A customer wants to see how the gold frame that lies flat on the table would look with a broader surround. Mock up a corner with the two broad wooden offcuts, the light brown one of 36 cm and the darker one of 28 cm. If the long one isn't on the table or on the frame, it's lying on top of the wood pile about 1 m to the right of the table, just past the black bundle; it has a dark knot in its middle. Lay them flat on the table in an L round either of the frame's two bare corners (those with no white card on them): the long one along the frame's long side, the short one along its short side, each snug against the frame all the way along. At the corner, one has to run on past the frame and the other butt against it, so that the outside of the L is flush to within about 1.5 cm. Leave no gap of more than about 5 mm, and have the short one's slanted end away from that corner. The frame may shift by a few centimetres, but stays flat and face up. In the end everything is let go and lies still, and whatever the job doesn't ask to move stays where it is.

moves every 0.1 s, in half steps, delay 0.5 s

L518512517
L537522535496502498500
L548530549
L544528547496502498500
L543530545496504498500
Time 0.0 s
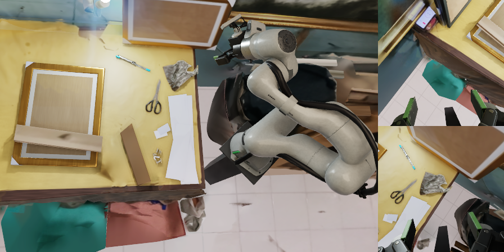C571 R581785407467589531571501571087e678738293 L394778218465586537569497572087e514739125

L545530546496504498500
L545528546496504498500
L545528546495504497500
L544528547495504497500
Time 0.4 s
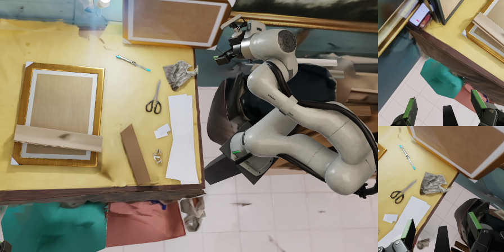C571 R581785407467589531571501571087e678738293 L400782224466587536570498571087e514740124

L544530547495504497500
L544530547495504497500
L545528546495504497500
L544526547493504497500
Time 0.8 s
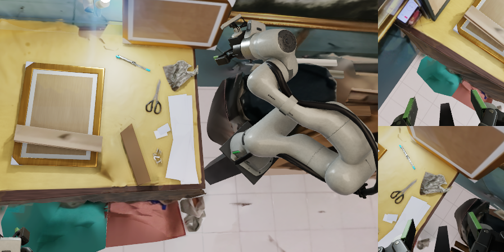C571 R581785407467589531571501571087e678738293 L410788234469589534572499569087e512739124

L544528547493506497500
L544528547493506497500
L545528546495504496500
L545526546494504495500
